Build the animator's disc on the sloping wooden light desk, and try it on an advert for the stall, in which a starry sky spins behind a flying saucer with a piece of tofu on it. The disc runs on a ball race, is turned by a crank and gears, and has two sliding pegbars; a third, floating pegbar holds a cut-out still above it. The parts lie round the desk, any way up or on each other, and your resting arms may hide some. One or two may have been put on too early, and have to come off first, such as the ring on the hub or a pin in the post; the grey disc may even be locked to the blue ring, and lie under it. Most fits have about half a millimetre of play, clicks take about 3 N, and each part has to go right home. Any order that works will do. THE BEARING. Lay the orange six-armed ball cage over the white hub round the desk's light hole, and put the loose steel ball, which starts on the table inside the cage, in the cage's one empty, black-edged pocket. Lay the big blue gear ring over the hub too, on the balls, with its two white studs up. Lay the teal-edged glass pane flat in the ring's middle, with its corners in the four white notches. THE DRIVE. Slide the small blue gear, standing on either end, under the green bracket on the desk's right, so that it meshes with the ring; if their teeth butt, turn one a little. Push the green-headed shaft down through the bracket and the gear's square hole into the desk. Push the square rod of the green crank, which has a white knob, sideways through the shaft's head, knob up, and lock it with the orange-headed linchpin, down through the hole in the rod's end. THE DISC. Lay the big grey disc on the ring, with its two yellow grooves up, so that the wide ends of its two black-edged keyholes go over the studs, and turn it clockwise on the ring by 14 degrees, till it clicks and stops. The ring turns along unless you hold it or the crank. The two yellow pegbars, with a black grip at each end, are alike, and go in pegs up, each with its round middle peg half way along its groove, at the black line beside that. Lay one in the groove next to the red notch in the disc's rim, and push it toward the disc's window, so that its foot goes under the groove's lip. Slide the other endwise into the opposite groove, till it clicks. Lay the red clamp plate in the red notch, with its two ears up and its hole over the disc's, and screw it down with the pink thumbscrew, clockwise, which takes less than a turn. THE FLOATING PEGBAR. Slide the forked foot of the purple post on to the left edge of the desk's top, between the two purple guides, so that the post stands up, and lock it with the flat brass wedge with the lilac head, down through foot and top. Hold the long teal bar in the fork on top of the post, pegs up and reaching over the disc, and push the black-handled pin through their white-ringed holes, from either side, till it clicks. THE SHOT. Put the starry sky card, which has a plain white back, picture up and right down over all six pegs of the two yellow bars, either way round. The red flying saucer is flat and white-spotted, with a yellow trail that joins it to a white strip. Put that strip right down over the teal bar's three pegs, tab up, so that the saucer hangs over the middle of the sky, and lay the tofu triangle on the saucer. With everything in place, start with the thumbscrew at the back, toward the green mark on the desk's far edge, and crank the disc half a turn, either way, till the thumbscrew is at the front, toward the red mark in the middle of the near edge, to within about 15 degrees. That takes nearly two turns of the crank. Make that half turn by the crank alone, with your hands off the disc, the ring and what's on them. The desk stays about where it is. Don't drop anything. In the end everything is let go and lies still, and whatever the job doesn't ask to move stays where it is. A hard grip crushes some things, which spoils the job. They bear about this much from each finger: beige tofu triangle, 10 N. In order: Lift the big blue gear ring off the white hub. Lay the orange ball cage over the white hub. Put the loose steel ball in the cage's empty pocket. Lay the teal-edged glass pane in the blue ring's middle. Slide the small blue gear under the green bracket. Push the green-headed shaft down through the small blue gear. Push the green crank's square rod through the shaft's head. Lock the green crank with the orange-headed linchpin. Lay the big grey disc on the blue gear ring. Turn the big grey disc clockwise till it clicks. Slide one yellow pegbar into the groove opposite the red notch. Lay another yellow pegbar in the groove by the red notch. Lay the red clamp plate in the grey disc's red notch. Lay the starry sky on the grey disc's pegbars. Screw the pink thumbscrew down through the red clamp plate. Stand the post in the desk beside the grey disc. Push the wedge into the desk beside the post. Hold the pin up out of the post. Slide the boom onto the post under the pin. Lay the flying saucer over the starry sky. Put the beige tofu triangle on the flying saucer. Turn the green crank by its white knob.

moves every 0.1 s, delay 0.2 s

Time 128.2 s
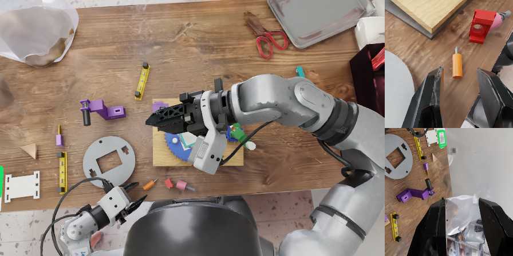C576 R486606280408538492461409513030e570597265 L472677254566556550560501420032e458636188

R502477518484512516500
R505478520484512515500
R506479520485512515500
R509482521485512515500
